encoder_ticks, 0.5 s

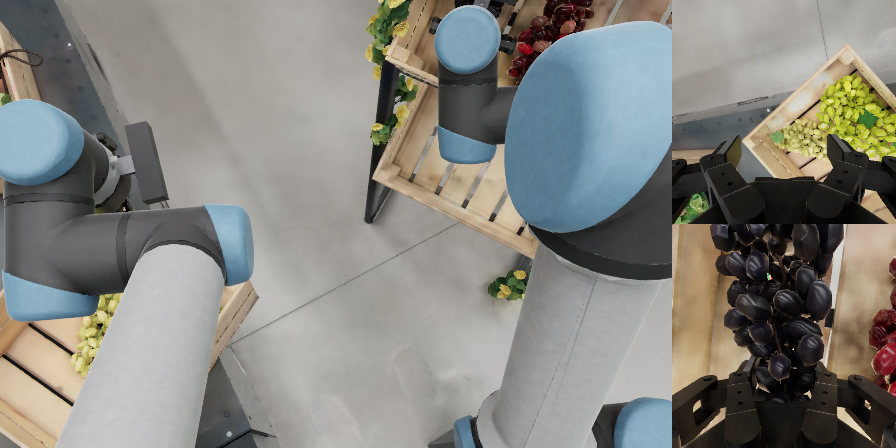R joints -204 -62 117 -188 -109 18, 621 -470 876, 46 -56 -69, -76 -65 2, 41. L joints -204 -76 111 -142 -86 79, 600 145 896, 28 -5 -96, -93 22 -29, 76. Camera 168 49 1566, 35 -19 -92, -49 -87 0
-276,1337,3380,-90,810,2247,41,-277,1188,3311,434,1072,2948,76

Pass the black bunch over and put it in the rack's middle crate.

-278,1340,3378,-92,809,2249,8,-277,1188,3311,434,1072,2948,76
